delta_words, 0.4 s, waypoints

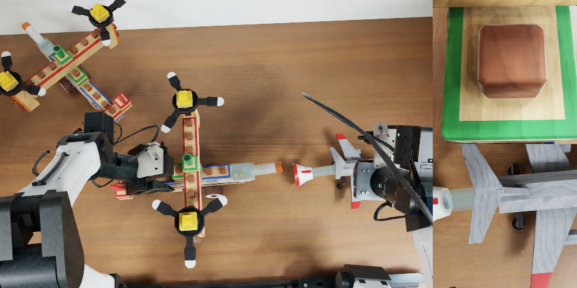R 292 680 203, 1 90 43, 100 0 -3, 41. L -119 800 230, 74 67 4, 6 -1 -100, 53. Camera 893, -1 93 36, 100 1 0

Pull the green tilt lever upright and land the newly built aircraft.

R open 1 L left 7 up 21 away 7 tipaway 2 open 1
